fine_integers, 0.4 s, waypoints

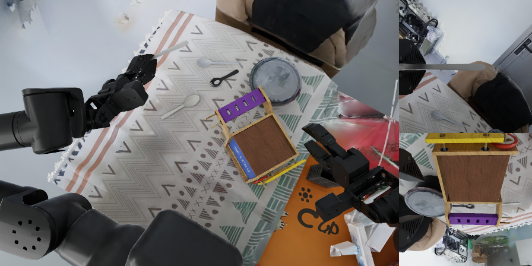R 452 -152 239, 40 65 -65, 34 55 76, 56. L 419 317 266, 90 8 -43, -26 -69 -68, 9. Camera 164 18 1035, 19 11 -98, 49 -87 0
45155,-15184,23897,7227,25572,11840,5579,41879,31701,26648,-21526,8557,-12998,934

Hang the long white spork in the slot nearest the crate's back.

45099,-15184,23924,7257,25554,11838,5573,45646,30073,31507,-15298,12415,-13736,0
